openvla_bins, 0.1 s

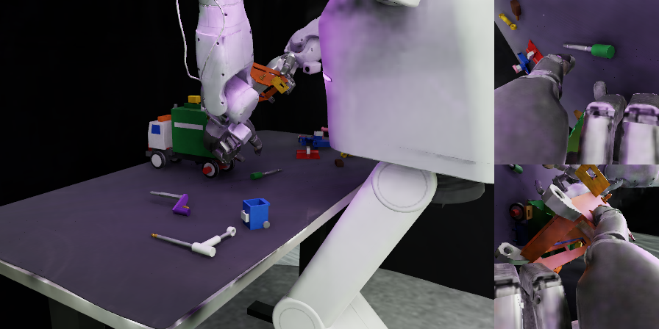R 79 -231 1330, -10 60 -79, 67 -55 -50, 82, tips -50 -49 202, -52 -147 200, -18 -75 99, 1 -78 91, 19 -87 80. L 5 -21 1120, 59 65 49, -79 31 53, 36, tips -46 73 198, -43 118 198, -17 75 101, 3 76 93, 21 82 84. Camera 338, 0 -97 -26

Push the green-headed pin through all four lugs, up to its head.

128 128 128 128 128 128 109 128 128 128 128 128 128 128 128 128 128 128 128 128 128 128 129 130 129 129 130 136 104 128 128 128 128 128 128 128 128 128 128 128 128 128 128 128
